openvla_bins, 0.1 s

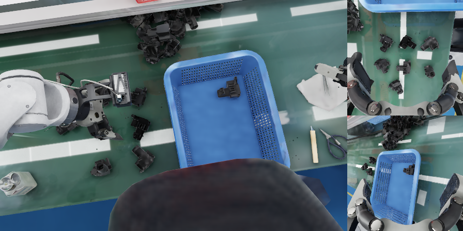R 359 -122 723, -58 -50 64, 80 -20 57, 121. L -137 -9 762, 53 6 84, 18 97 -18, 121. Camera 1007, 0 -19 -98

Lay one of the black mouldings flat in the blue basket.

128 128 128 128 128 128 255 123 129 137 125 123 129 255
